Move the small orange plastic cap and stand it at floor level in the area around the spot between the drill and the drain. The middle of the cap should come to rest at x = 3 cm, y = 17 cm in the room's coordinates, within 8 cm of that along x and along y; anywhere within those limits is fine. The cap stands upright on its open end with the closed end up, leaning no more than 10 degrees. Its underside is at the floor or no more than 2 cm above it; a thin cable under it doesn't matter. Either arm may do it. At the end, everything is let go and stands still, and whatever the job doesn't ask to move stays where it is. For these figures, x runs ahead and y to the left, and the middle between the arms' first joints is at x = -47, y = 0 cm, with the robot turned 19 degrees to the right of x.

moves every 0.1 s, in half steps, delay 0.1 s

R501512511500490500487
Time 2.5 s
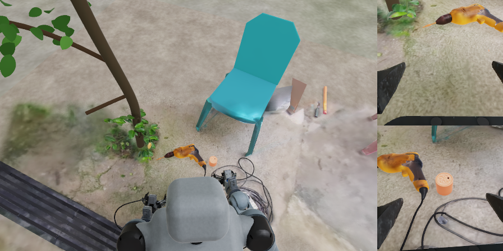C557 R550849387482560578597499523102e596789246 L450845352508557582600499490102e432770206

R505524520500480500487
R514542533499472498491
R516552544498468497500
R519558549498470497500
R517560550499470498500
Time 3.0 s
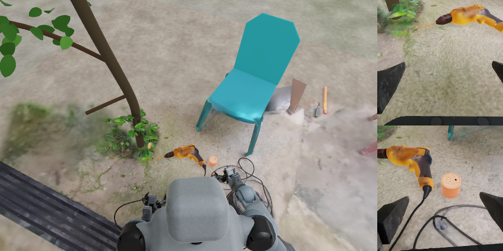C557 R550857395465560572589499545090e605788257 L450845352508557582600499490102e432770206

R517546534498480497500e526496566
R518546536498482497500
R504550539497472499500
R515544535498480497500
R519546537499482498500
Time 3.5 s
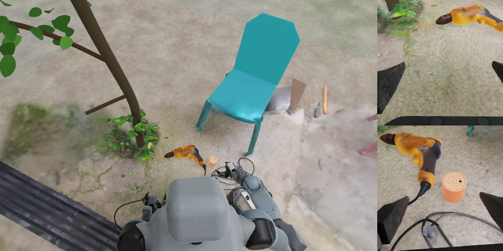C557 R552868404450561562577498564090e610788277 L450845352508557582600499490102e432770206

R506554538497474499500
R513546534498482497500
R508536534499484498500
R498540524497480499500
R502536529499484498500
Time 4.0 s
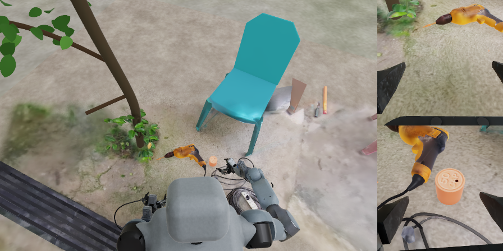C557 R552878412439561551563498577090e608789294 L450845352508557582600499490102e432770206

R504530523499488498500
R504518511497494499500
R500514507497496499500
R494514506500496500500
R491514508500494500500
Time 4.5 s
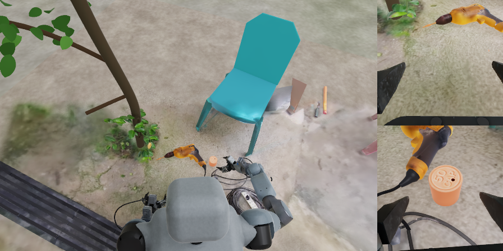C557 R552883417436562545556498583090e603790305 L450845352508557582600499490102e432770206

R494514506
R495512507499496498500
R491514505499494498500
R494512506
R499506503
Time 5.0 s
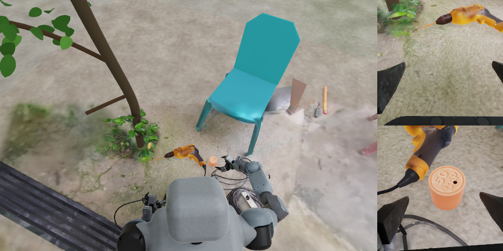C557 R550885419434562542553498585090e600790310 L450845352508557582600499490102e432770206

R501504497
R501504497
hold
hold
hold
